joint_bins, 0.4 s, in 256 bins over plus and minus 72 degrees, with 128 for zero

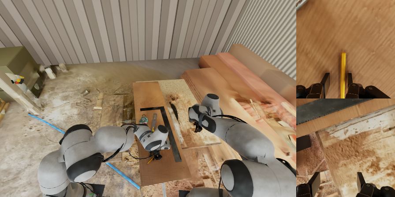R joints -2 -8 -1 -135 0 123 -88, 463 -413 237, -5 1 -100, 99 -11 -6, 61. L joints -54 23 -4 -116 -4 128 -13, 270 -84 83, -18 13 -97, -68 -74 3, 32. Camera -49 -44 1112, 68 2 -74, 6 -100 2

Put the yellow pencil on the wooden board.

128 128 128 128 128 128 128 177 128 121 128 129 128 120 128 89
